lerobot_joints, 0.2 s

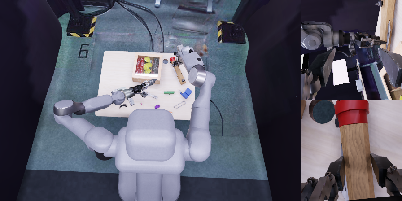R joints 32 81 -131 41 137 -38 -16, 701 -187 43, 22 11 -97, 39 -92 -2, 40. L joints 3 -37 71 -101 42 2 -25, 487 -13 189, 51 -85 -12, 8 19 -98, 64. Camera -40 0 1374, 30 1 -95, 4 -100 0
{"right_j1.pos": 32.5, "right_j2.pos": 80.6, "right_j3.pos": -131.0, "right_j4.pos": 41.1, "right_j5.pos": 137.5, "right_j6.pos": -37.6, "right_j7.pos": -16.1, "right_grip.pos": 45, "left_j1.pos": 3.1, "left_j2.pos": -37.4, "left_j3.pos": 71.2, "left_j4.pos": -100.9, "left_j5.pos": 42.4, "left_j6.pos": 1.6, "left_j7.pos": -24.5, "left_grip.pos": 72}

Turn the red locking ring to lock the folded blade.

{"right_j1.pos": 31.9, "right_j2.pos": 80.7, "right_j3.pos": -131.2, "right_j4.pos": 40.1, "right_j5.pos": 137.2, "right_j6.pos": -37.4, "right_j7.pos": -15.9, "right_grip.pos": 0, "left_j1.pos": 3.2, "left_j2.pos": -37.3, "left_j3.pos": 71.4, "left_j4.pos": -101.0, "left_j5.pos": 42.5, "left_j6.pos": 1.6, "left_j7.pos": -24.5, "left_grip.pos": 73}
